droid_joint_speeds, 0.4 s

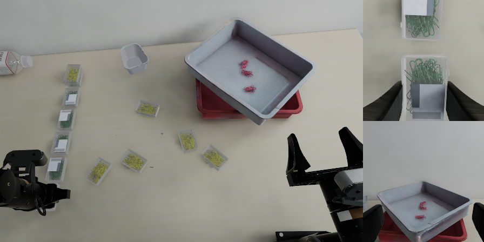R joints 2 1 1 2 2 -2, 189 -295 259, 100 3 3, 3 -100 0, 100. L joints 8 83 -21 -1 25 6, 194 307 45, 16 -1 -99, -6 -100 0, 42. Camera -3 -4 721, 49 -6 -87, -11 -99 1

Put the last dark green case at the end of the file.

[0.00, 0.00, 0.00, 0.00, 0.00, 0.00, 0.00, 0.01, 0.15, 0.06, -0.02, -0.20, 0.02, 1.00]
